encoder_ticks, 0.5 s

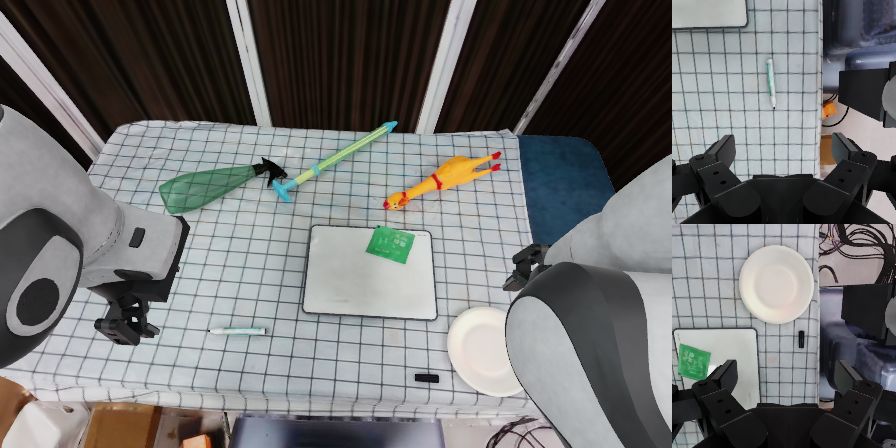R joints 1 -42 0 -154 1 112 46, 327 -243 303, 0 2 -100, -100 1 0, 85. L joints 0 -40 0 -154 -1 113 46, 330 247 293, -2 -2 -100, -100 1 2, 85. Camera 183 -8 792, 49 3 -87, 6 -100 0
2054,1574,2044,297,2060,3327,2570,85,2043,1598,2052,299,2037,3337,2572,85

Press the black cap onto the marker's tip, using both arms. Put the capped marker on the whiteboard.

2057,1601,2147,230,2047,3405,2678,68,2051,1656,1981,255,2078,3432,2489,68
